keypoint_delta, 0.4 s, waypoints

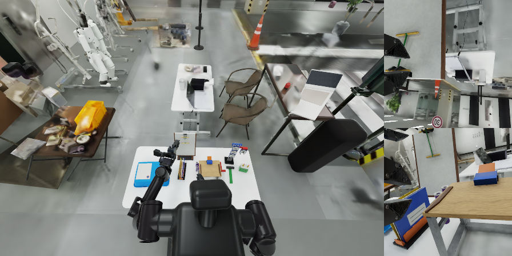R 74 1223 461, -39 38 84, -3 90 -42, 23. L -100 1090 706, 28 34 90, 4 -94 34, 21. Camera 1420, 1 79 62, 100 -2 0

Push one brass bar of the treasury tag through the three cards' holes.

R499500500500495502500503499 L506511522506471502509482507
